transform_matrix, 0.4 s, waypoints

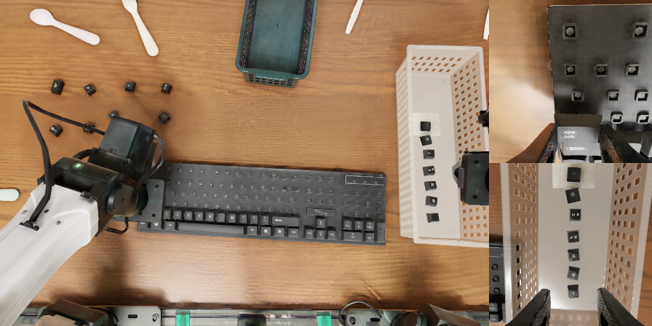R 244 -315 142, 28 1 -96, 1 -100 0, 32. L 206 190 37, 6 1 -100, -7 -100 -1, 30. Camera 133 3 719, 21 2 -98, 1 -100 -2
right matrix: 0.960 0.012 0.280 0.244 0.010 -1.000 0.006 -0.315 0.280 -0.003 -0.960 0.142; gripper: 0.032
left matrix: 0.996 -0.067 0.055 0.206 -0.068 -0.998 0.005 0.190 0.055 -0.009 -0.998 0.037; gripper: 0.030

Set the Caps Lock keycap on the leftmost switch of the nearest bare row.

right matrix: 0.962 0.008 0.273 0.244 0.008 -1.000 0.001 -0.315 0.273 0.001 -0.962 0.142
left matrix: 0.996 -0.061 0.061 0.205 -0.061 -0.998 0.010 0.190 0.060 -0.014 -0.998 0.037; gripper: 0.042
